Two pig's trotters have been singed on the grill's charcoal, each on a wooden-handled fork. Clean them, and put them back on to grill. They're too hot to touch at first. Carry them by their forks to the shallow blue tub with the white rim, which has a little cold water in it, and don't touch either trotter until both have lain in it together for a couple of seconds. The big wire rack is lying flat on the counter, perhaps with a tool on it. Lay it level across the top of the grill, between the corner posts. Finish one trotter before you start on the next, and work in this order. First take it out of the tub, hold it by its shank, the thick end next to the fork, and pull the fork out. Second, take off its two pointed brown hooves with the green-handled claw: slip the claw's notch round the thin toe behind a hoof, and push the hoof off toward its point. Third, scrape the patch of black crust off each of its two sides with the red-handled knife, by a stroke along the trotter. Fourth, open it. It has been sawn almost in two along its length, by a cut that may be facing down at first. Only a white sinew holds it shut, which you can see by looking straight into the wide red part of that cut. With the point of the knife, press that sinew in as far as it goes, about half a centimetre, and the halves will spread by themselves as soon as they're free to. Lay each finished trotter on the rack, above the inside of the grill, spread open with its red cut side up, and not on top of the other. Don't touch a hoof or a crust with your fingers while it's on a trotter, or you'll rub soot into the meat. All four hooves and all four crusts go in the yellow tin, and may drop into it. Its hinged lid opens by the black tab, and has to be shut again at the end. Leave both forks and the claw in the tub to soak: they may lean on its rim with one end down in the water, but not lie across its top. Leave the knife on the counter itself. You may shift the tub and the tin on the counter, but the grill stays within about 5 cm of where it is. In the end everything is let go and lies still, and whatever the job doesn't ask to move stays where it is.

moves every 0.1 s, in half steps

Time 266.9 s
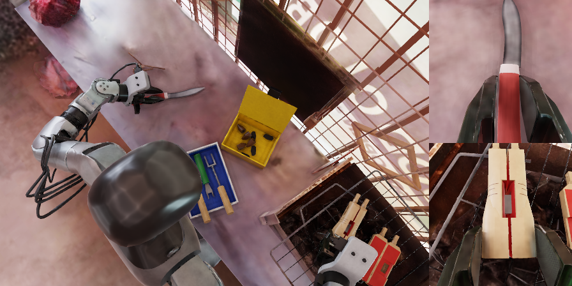C575 R568670245541565565585500447042e522650187 L465713343580558516520501402018e410670295

R501520499
R501520499
R500500500500500500490
R500500500500500500490
hold
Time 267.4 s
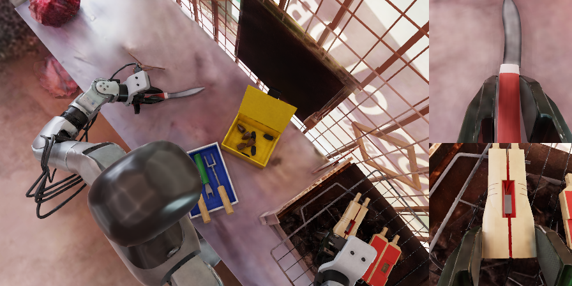C575 R568671245542563565585498447042e522651187 L465713343580558516520501402018e410670295

hold
hold
hold
R500502500500500500540 L500500500500500500517
R500502500500500500540 L500500500500500500517
R500502500500500500534 L500500500500500500514
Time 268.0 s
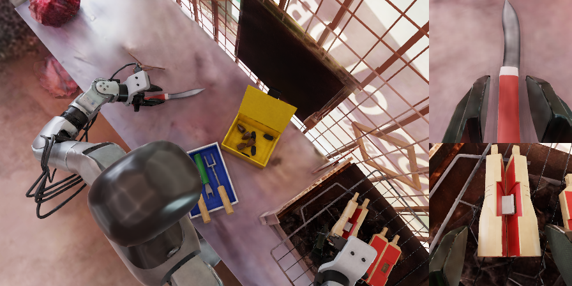C575 R568671245542563566585499447073e522651187 L465713343580558516520501402033e410670295

R500502500499500501514
hold
hold
hold
hold
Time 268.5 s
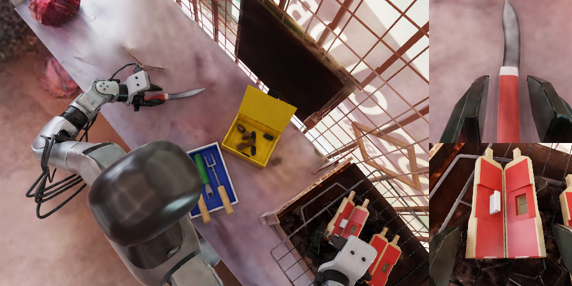C575 R568671246542563566585499447080e522651187 L465713343580558516520501402034e410669295

R499474499507500495500 L493472499
R500448500516500491500 L489442498
R500420500518500489500 L518432498498506493530
R499416499511500494500 L555436501499512486530
R499430499505500497500 L555458501498510487518
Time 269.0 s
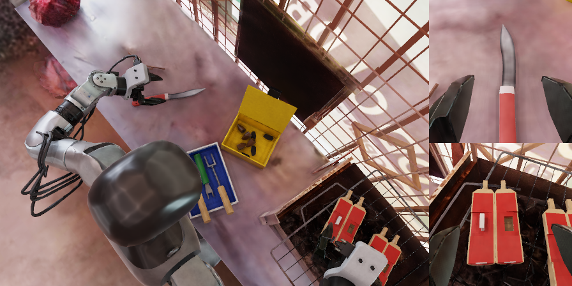C575 R569660245545556569585497447080e523649187 L467704344582556515517501401061e409666296

R499462499 L559470497495512488500
R499488499 L568474496494514486500
Re493488493 L579474495494518486500
Re493488493 L575478494490516491500
R500494503 L575480491490516494500
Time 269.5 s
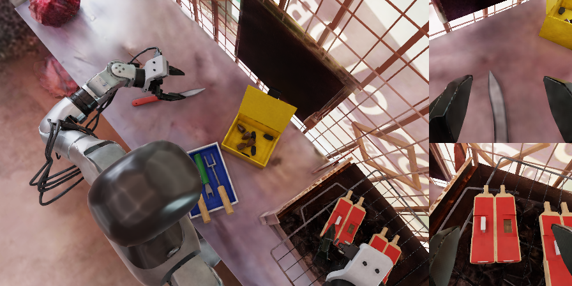C575 R568656245545556570585498447080e522645187 L484696343588547502503497400064e415667305

R502492504 L573480490490516494500
R501496501 L570476490493512496500
L569472492494510498500
L567470490496508499500
L567466488499506499500
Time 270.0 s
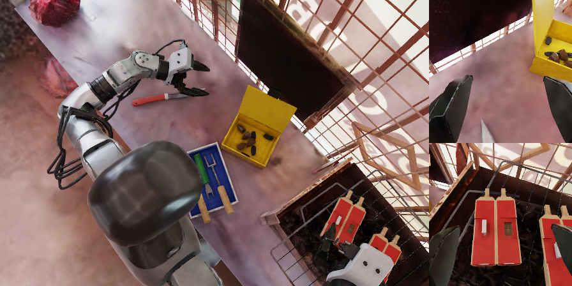C575 R568655245545555570585498447080e522645187 L500688342590542493494495400064e424667314

L566464486501502501500
L566462483503502500500
L565464475504504498500
L565470469501506499500
L562472467500508497500
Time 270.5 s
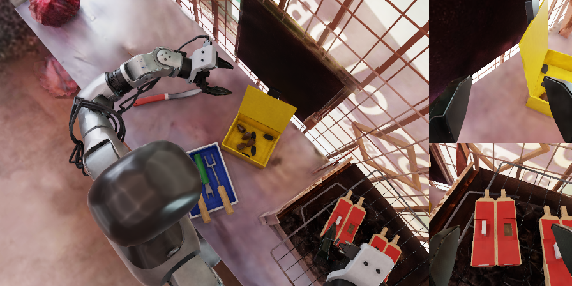C575 R568655245545555571585498447080e522645187 L514680339591541492492499400064e433666320

Re494492495 L543484476500506500500
Re494492495 L533490478500506500500
L531488480500506500500
R500494503 L533484478500508497500
L526488483500506497500
